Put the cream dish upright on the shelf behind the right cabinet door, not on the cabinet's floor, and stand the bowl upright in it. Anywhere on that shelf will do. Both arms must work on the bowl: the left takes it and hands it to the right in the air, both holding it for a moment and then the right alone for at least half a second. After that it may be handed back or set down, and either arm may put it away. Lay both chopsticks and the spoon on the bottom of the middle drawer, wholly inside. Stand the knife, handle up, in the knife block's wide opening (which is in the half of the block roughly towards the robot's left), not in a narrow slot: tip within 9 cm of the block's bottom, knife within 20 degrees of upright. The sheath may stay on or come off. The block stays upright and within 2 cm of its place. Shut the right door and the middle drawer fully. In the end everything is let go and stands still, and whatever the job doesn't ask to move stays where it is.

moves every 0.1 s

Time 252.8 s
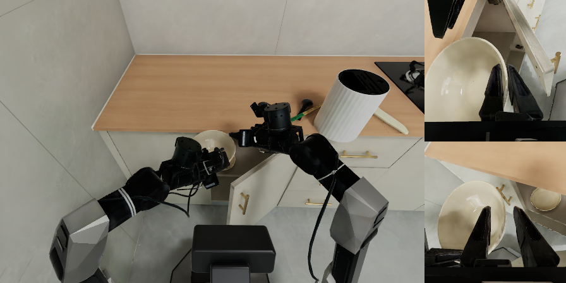C547 R514620363438548562579540547031 L506633342570548553533545417010

R524491480502499494495 L488540512496498500491
R524500476501499493500 L489540510496498500491
R517501483501500495500 L493525507
R518500482501500495493 L495527505
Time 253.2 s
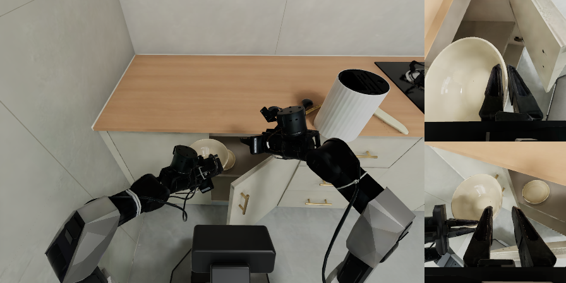C547 R521620356441552562581533549026 L502645346568550553534542416010

R522503478501499493493 L498531505499500499491
R526504474501499491500 L496543504
R519499481501499495500 L496534504497499501491
R518501481501499495493 L498533502
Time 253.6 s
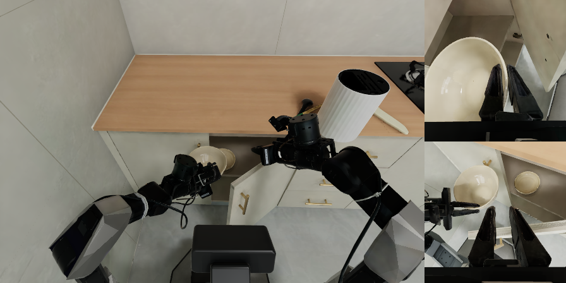C547 R528621348445557561582525551019 L501656347568550553535541416010

R521507479501499493493 L501533502
R524512474501499491500 L500542502
R518505482501499494500 L499536500497501502491
R514511484501499495495 L501533501
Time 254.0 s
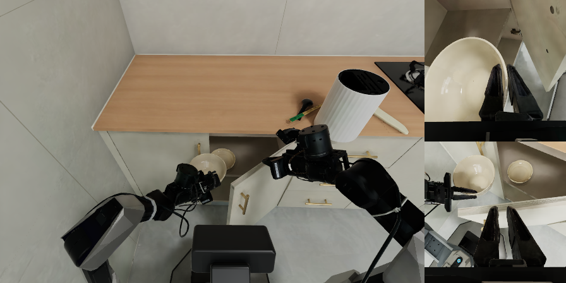C547 R535625341450562560583516553013 L502668347569551552535540415010

R513520486501499494495 L504532505
R515529483500499492500 L505541506500499500491
R511517488500499495500 L502536502
R506520492500499497500 L505533504498499502491
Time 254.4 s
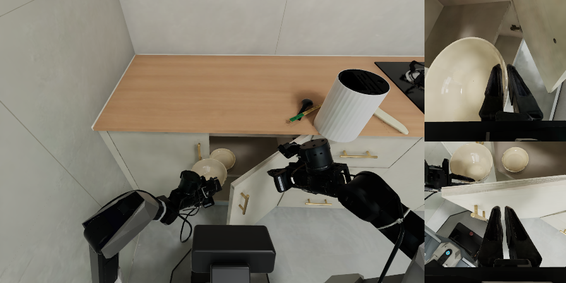C547 R539634336454566560584509554009 L503680349568550553536540416010

R502526496501499497500 L512530508
R503537495499499495500 L515536510499499500491
R501525496499499496500 L509531505
R500525498500499497500 L511527507
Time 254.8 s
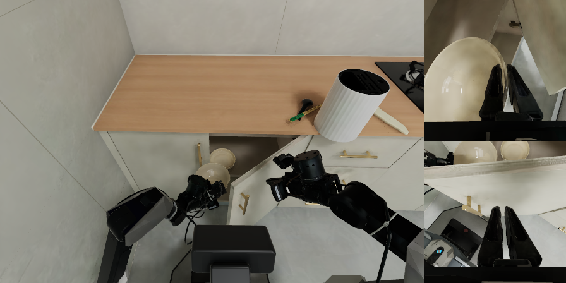C547 R540645335457568559583505555009 L507691352568551553536540416010

R498528500501498497500 L515523511501499500491
R500534498499499496500 L516525512
R500526499499499497500 L511523506499499501491
R499520500499499498491 L505512503
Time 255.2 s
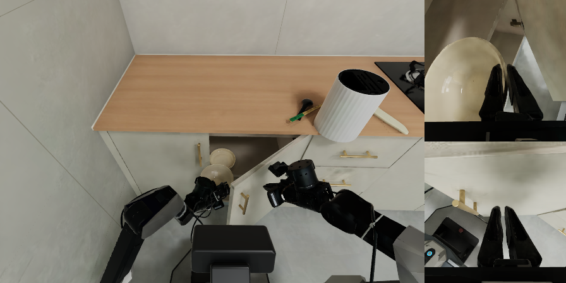C547 R540654335458569559582502557005 L511698356567551554537540416010

R499518500499500498491 L503503501
R499518500 L502499501
R499515500
R499512500500499498500
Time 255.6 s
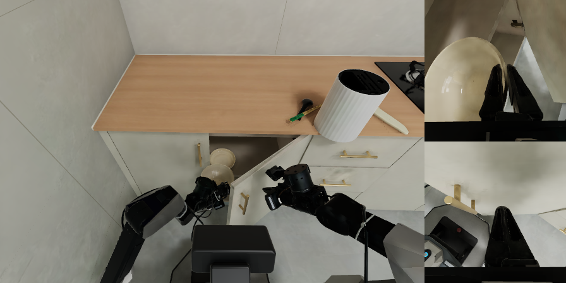C547 R539660335459570558582501557000 L512698356567550555538541417010

R499510500 L500502499
R499510500
R500510500
R500510500
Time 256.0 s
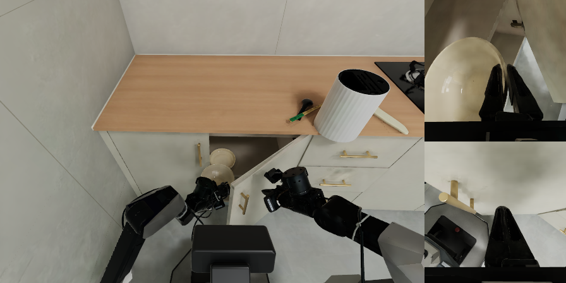C547 R539663335459570558582500557000 L512698356567550555538541417010

R500507500
R500504500
hold
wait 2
L508502508500498499491
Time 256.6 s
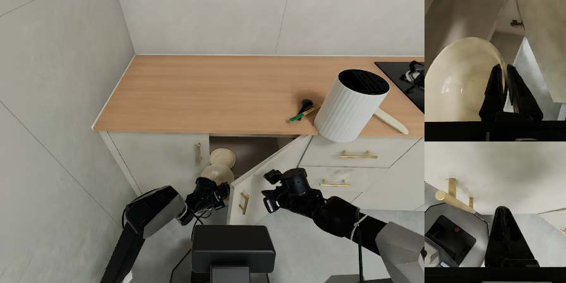C547 R539664335459571558582500557000 L512698357566550555538540417010

L516503515499497499491
L524505522499496499491
L528505525500496499491
L523504520500497499491
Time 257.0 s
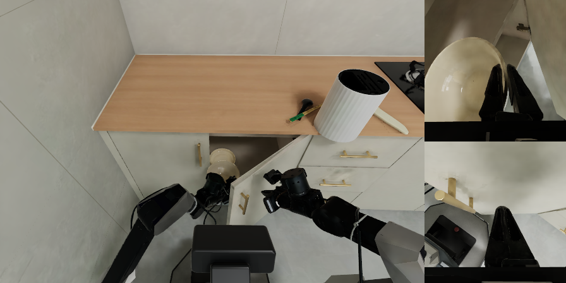C547 R539664335459571558582500557000 L520700364564550558544539419010

L519504523500496500491
L517504529500494500491
L515502527500495499491
L509502529500495500491
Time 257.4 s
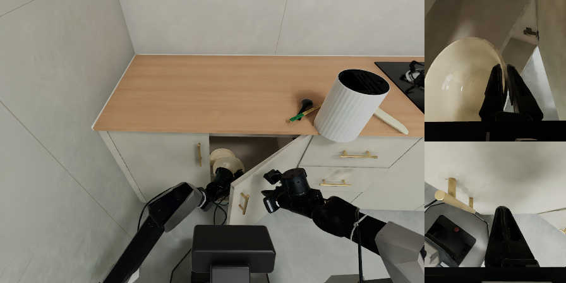C547 R539664335459571558582500557000 L527703373560551562548539421010

L505502535500493500491
L502500533501493499491
L498501534501494500491
L497502536500494500491
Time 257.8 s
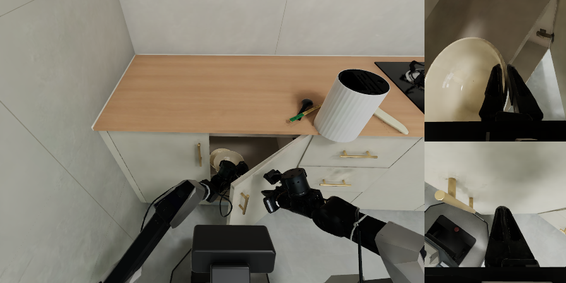C547 R539664335459571558582500557000 L528704385555551566554539426010

L497500530501496500491
L492500530501496500491
L490500533
L488500535501498499491
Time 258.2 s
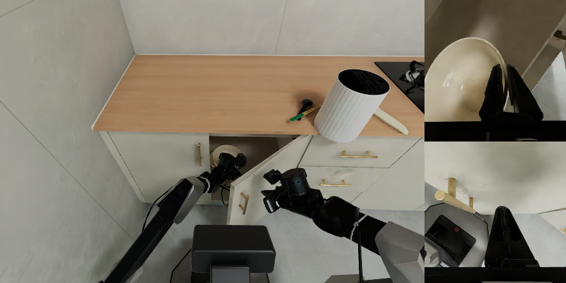C547 R539664335459571558582500557000 L527705396552551569557539428010

L486501533500497499491
L489501525
L494504516
L497506510
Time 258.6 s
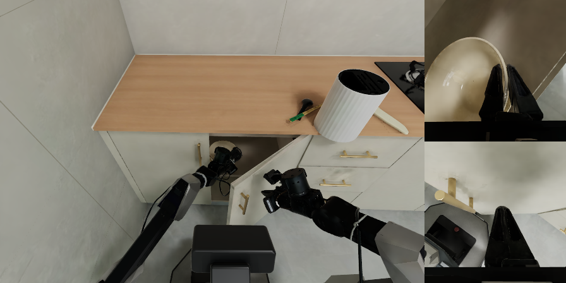C547 R539664335459571558582500557000 L523707405550550570560538429010

L498508507
L498506505
L497503504
L497502503
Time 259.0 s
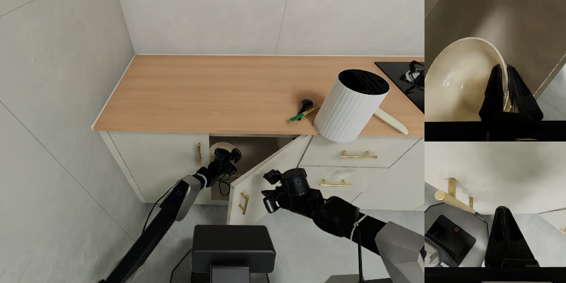C547 R539664335459571558582500557000 L523711406551551570559538429010

L499502503
L499504503
L498505503
L498502502
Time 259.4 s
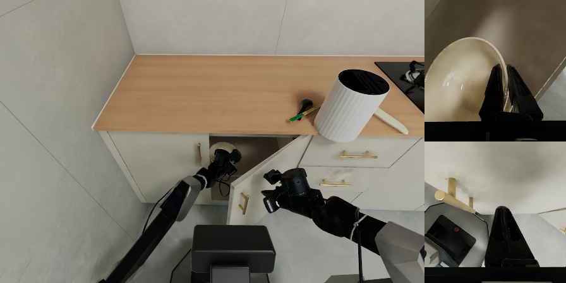C547 R539664335459571558582500557000 L523712407551550570559539429010

L497502501
L497502501
L497502501
L497502501
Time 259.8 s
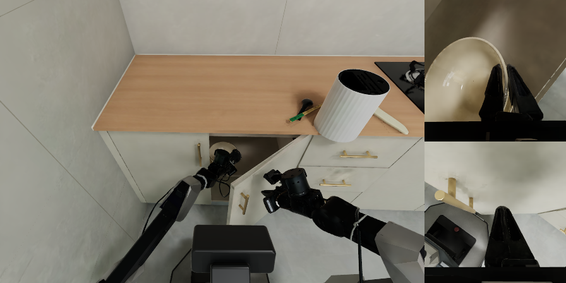C547 R539664335459571558582500557000 L523712407551549570559539429010

L497502501
L498502500
L498502500
L499502500
L499502500
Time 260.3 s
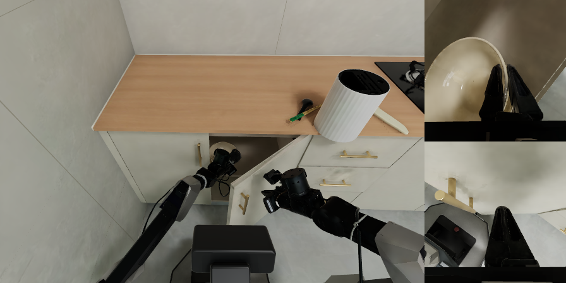C547 R539664335459571558582500557000 L523712407551550570559539429010

L499502500
hold
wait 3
L499501500500499500523
L499501500500499500523
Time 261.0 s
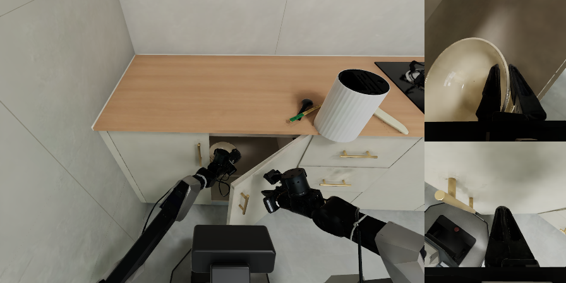C547 R539664335459571558582500557000 L523712407551549571560539430021

L500502499500500500517
L501504498
L501504497
L501503498
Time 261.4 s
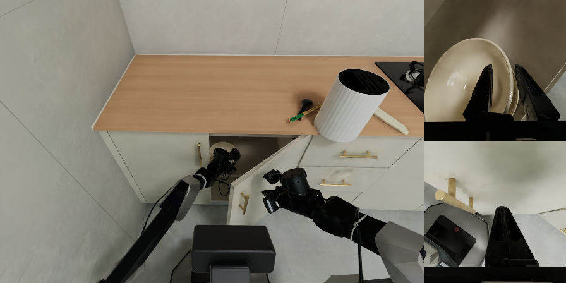C547 R539664335459571558582500557000 L522712407551549571560539430031

L501503498
L501491494
L500482488
L500471478500500499500
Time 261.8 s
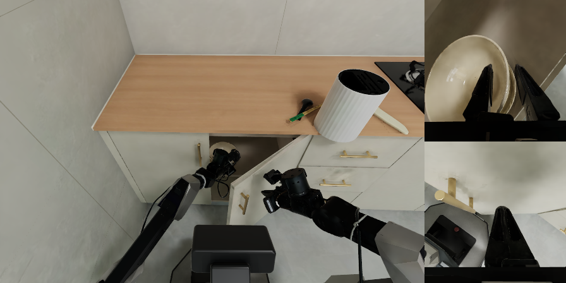C547 R539664335459571558582500557000 L521709404551550570560539430031

L499466472500499498500
L499478473499499498500
L499491478499499498500
L497501484498498498500
